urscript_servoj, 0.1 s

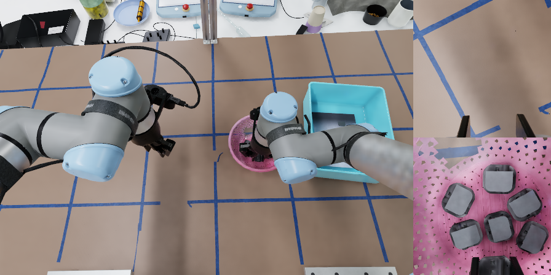R joints 101 -73 122 -138 -90 16, 446 -149 32, 0 0 -100, -9 -100 0, 29. L joints -102 -90 -114 -67 91 12, 420 153 191, 0 0 -100, -42 -91 0, 42. Camera 167 -10 806, 42 4 -91, -2 -100 -5
servoj([1.7604, -1.2815, 2.1277, -2.4103, -1.5671, 0.2777]) # right
rq_move(170) # right
servoj([-1.7765, -1.5633, -1.9934, -1.1723, 1.5893, 0.2142]) # left
rq_move(132) # left

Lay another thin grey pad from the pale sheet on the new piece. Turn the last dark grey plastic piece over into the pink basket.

servoj([1.7593, -1.2778, 2.1316, -2.4165, -1.5686, 0.2773]) # right
rq_move(255) # right
